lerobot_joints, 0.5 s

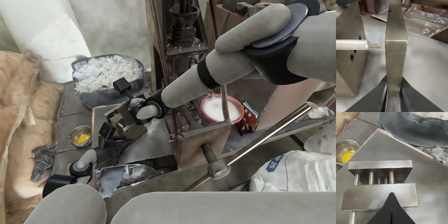R joints -85 -14 -114 -68 117 -9 18, 498 216 198, 55 55 -63, 71 -70 1, 0. L joints 46 46 26 -135 28 9 -39, 418 212 119, 70 -63 -34, -67 -75 1, 14. Torso joints 642. Base. Camera 63 60 640, 70 0 -72, 0 -100 -1
{"right_j1.pos": -84.8, "right_j2.pos": -13.7, "right_j3.pos": -114.3, "right_j4.pos": -68.4, "right_j5.pos": 117.0, "right_j6.pos": -9.1, "right_j7.pos": 17.9, "right_grip.pos": 0, "left_j1.pos": 45.8, "left_j2.pos": 46.1, "left_j3.pos": 26.1, "left_j4.pos": -135.1, "left_j5.pos": 28.1, "left_j6.pos": 9.5, "left_j7.pos": -39.4, "left_grip.pos": 16, "t1.pos": 642.0, "forward.pos": 0.0, "left.pos": 0.0, "turn_left.pos": 0.0}

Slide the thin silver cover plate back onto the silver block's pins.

{"right_j1.pos": -84.1, "right_j2.pos": -13.5, "right_j3.pos": -115.2, "right_j4.pos": -69.2, "right_j5.pos": 117.2, "right_j6.pos": -8.2, "right_j7.pos": 17.4, "right_grip.pos": 0, "left_j1.pos": 43.8, "left_j2.pos": 46.1, "left_j3.pos": 26.1, "left_j4.pos": -132.7, "left_j5.pos": 28.4, "left_j6.pos": 9.2, "left_j7.pos": -40.2, "left_grip.pos": 0, "t1.pos": 642.0, "forward.pos": 0.0, "left.pos": 0.0, "turn_left.pos": 0.0}
